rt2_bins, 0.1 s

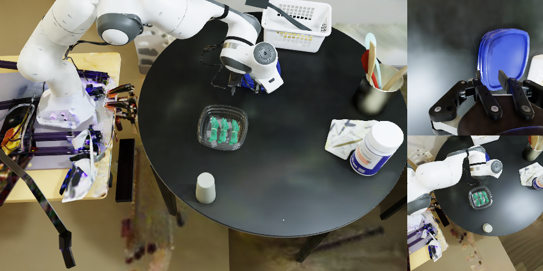R 711 48 82, 10 44 -89, 20 87 45, 40. Camera 464 -888 1241, 2 51 -86, 100 -4 -1

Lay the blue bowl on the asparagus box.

0 128 128 128 128 128 128 139
